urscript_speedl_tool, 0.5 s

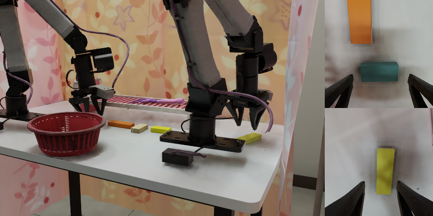R 240 217 841, 10 98 15, 70 4 -71, 45. L -231 232 1005, 18 98 -9, -43 0 -90, 76. Camera 269, 0 20 98, 100 -1 0

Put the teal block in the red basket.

speedl(in_tool([-0.007, 0.002, 0.028, -0.01, 0.00, 0.01]), a=5) # right
rq_move(126) # right
speedl(in_tool([0.000, 0.000, 0.000, 0.00, 0.00, 0.00]), a=5) # left
rq_move(35) # left
